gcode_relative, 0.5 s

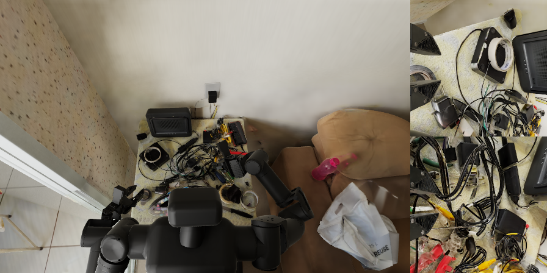R 447 -93 52, 41 35 -84, 53 -84 -9, 30. L 282 310 57, 73 -30 -62, -38 -93 0, 40. Camera -87 -43 1302, 48 2 -87, 3 -100 0

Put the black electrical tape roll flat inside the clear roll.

T1 G91 G1 X0.0 Y0.0 Z0.0 A0.0 B0.0 C0.0 S30.4
T2 G91 G1 X-3.2 Y0.9 Z-1.9 A0.0 B0.0 C0.0 S39.9
